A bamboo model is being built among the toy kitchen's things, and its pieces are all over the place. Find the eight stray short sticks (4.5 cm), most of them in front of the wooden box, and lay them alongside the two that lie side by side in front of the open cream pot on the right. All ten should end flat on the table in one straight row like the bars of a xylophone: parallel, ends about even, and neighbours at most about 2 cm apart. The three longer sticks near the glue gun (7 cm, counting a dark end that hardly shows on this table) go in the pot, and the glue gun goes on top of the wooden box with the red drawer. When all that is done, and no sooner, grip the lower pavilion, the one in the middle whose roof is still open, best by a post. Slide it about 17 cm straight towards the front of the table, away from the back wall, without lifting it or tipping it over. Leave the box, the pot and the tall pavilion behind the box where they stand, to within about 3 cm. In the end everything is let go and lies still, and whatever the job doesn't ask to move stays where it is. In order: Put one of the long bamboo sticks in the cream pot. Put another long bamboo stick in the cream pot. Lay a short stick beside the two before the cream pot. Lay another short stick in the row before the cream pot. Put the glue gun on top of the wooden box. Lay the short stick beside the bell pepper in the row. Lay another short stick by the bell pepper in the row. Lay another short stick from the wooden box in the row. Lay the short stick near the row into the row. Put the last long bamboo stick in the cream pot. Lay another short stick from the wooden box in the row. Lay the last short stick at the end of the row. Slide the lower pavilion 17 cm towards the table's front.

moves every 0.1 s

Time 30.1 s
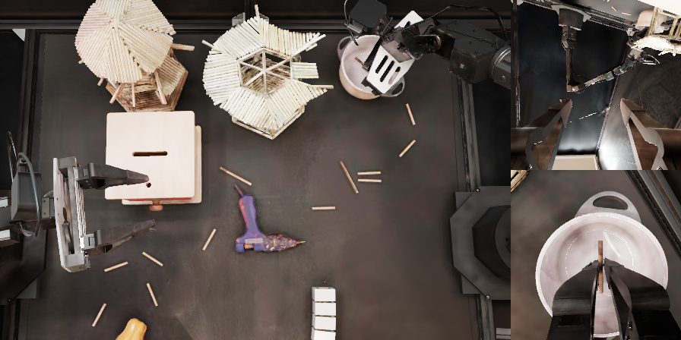C582 R557710333470594519555501583003 L469658262598510519479522595058

R502512494
R502511494
R501511495
R501511495
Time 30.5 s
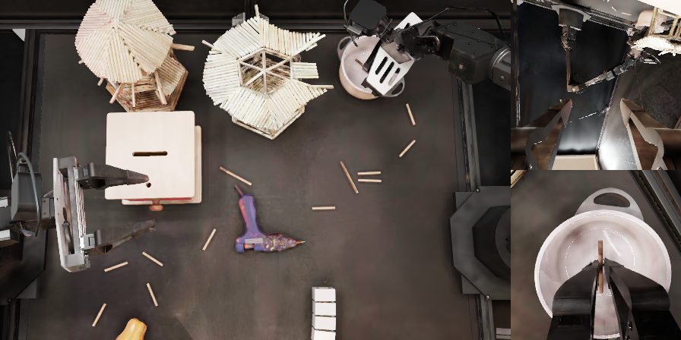C582 R558712332470594518555502583003 L469658262598510519479522595058

R501508496
R500505497
R500502498
hold
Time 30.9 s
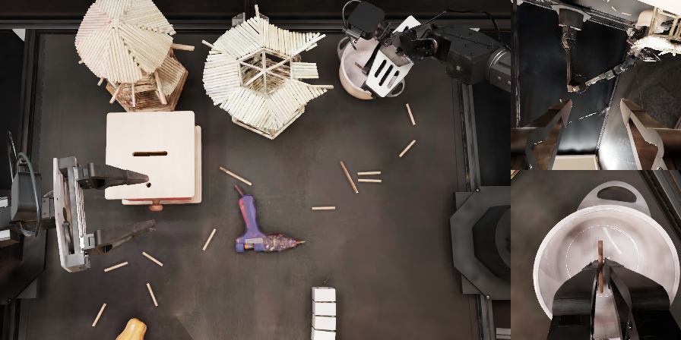C582 R558713331471594517555502584003 L469658262598510519479522595058

hold
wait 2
R501500500500500500514
R501500500500500500506
hold
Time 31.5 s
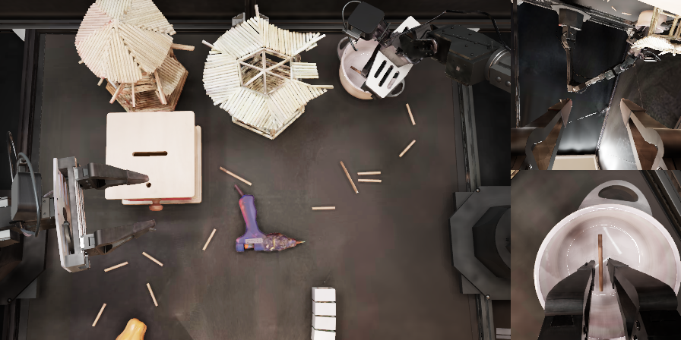C582 R558713331471594517555502584009 L469658262598510519479522595058

hold
hold
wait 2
R500490501
R500481501
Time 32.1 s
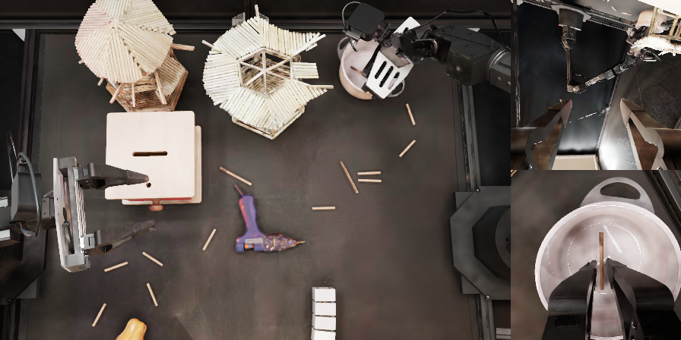C582 R558713330472595515554503584007 L469658262598510519479522595058

R500463502
R498448504
R495450491502502501500
R492458476502503501500
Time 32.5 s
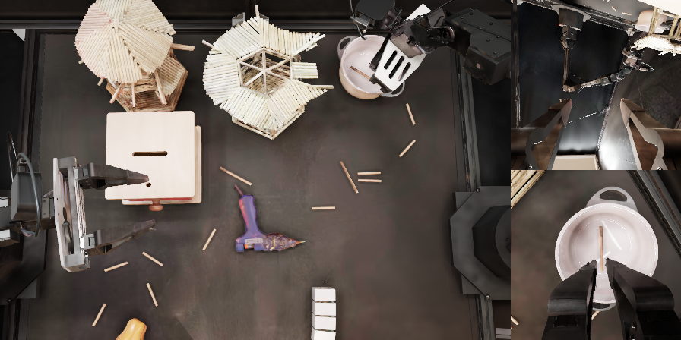C582 R558699328472595516556503583007 L469658262598510519479522595058

R488477465502504501514
R489494459501504500514
R490503460500504500509
R490507460501506500500
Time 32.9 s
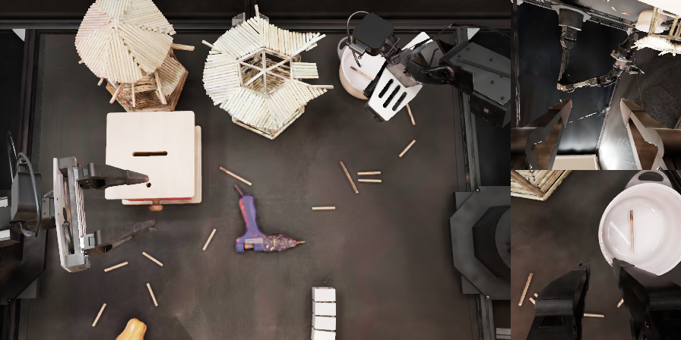C582 R555696314473595518561502579021 L469658262598510519479522595058

R491509461501507500500
R490509461501507500500
R491511462501508500500
R491512462501510500500
